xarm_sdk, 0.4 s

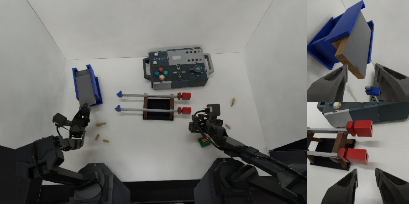R 263 -175 156, 71 27 -65, 14 -96 -24, 27. L 340 347 159, 94 2 -34, 31 -48 82, 40. Camera -20 32 1017, 39 -1 -92, -4 -100 -1
right.set_servo_cartesian([263.2, -175.2, 156.3, -159.6, -46.3, -6.8])
right.set_gripper_position(335)
left.set_servo_cartesian([339.8, 346.9, 158.8, 112.7, -27.0, 80.4])
left.set_gripper_position(506)

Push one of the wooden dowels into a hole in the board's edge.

right.set_servo_cartesian([260.4, -234.3, 152.2, -177.4, -43.8, 9.5])
right.set_gripper_position(334)
left.set_servo_cartesian([334.7, 349.3, 136.3, 106.7, -15.2, 85.0])
left.set_gripper_position(505)
